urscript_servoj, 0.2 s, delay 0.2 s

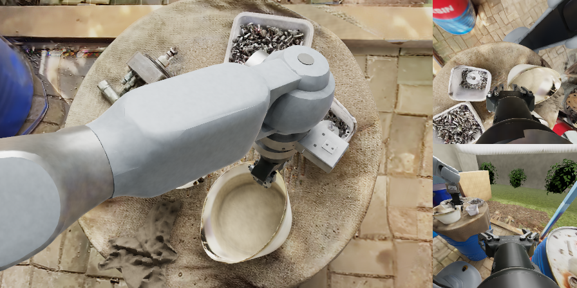R joints -143 47 111 122 54 -30 -48, 309 -457 214, 76 31 -57, 39 -92 2, 102. L joints 136 80 -74 -84 -44 18 66, 429 59 43, -18 12 -98, -80 57 21, 32. Camera 299 4 881, 22 17 -96, 3 -98 -17
servoj([-2.4907, 0.8188, 1.9352, 2.1242, 0.9507, -0.5272, -0.8389]) # right
rq_move(0) # right
servoj([2.3732, 1.3896, -1.2923, -1.4641, -0.7724, 0.3114, 1.1485]) # left
rq_move(176) # left

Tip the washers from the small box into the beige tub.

servoj([2.3475, 1.3657, -1.3560, -1.4527, -0.7392, 0.3243, 1.2329]) # left
rq_move(174) # left
